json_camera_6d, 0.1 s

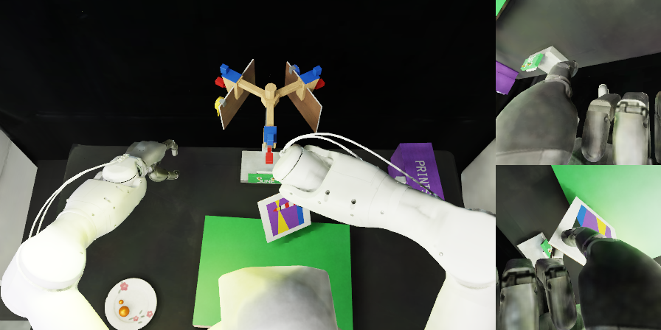R 126 60 1070, 44 48 76, 27 74 -62, 2, tips -41 -92 191, -38 -99 191, -22 -77 99, -1 -79 92, 17 -86 81. L -205 -3 1238, 34 29 89, -19 -91 37, 47, tips -50 71 198, -48 127 199, -20 76 100, 0 77 94, 19 84 83. Camera 1232, -1 -45 -90
{"right": {"position": [0.126, 0.060, 1.070], "rotation": [0.855, -0.480, -0.198, 0.268, 0.735, -0.623], "gripper": 0.002, "thumb": [-0.041, -0.092, 0.191], "index": [-0.038, -0.099, 0.191], "middle": [-0.022, -0.077, 0.099], "ring": [-0.001, -0.079, 0.092], "little": [0.017, -0.086, 0.081]}, "left": {"position": [-0.205, -0.003, 1.238], "rotation": [-0.920, 0.294, 0.258, -0.187, -0.910, 0.369], "gripper": 0.047, "thumb": [-0.050, 0.071, 0.198], "index": [-0.048, 0.127, 0.199], "middle": [-0.020, 0.076, 0.100], "ring": [0.000, 0.077, 0.094], "little": [0.019, 0.084, 0.083]}}

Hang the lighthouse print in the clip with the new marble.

{"right": {"position": [0.126, 0.060, 1.070], "rotation": [0.855, -0.479, -0.198, 0.268, 0.735, -0.623], "gripper": 0.000, "thumb": [-0.041, -0.092, 0.191], "index": [-0.038, -0.099, 0.191], "middle": [-0.022, -0.077, 0.099], "ring": [-0.001, -0.079, 0.092], "little": [0.017, -0.086, 0.081]}, "left": {"position": [-0.279, 0.028, 1.278], "rotation": [-0.975, 0.195, 0.103, -0.140, -0.908, 0.394], "gripper": 0.050, "thumb": [-0.050, 0.071, 0.198], "index": [-0.048, 0.126, 0.199], "middle": [-0.020, 0.076, 0.100], "ring": [0.000, 0.078, 0.094], "little": [0.019, 0.084, 0.083]}}
